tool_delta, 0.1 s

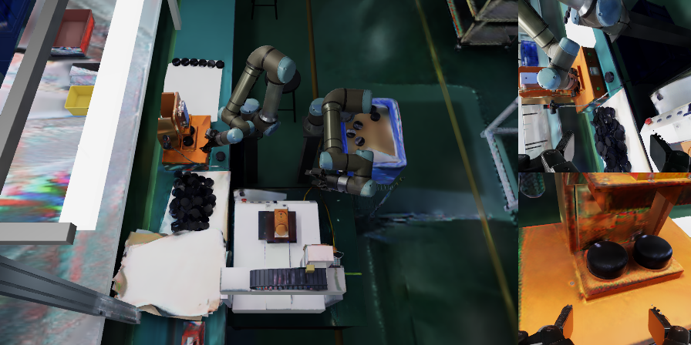R -324 1811 1100, -67 69 27, 31 -7 95, 73. L 243 1548 749, -73 54 42, 47 84 -27, 75. Camera 1963, 0 89 45, 100 0 0

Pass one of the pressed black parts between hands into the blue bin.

R519497505496518506499 L500500500500500500499
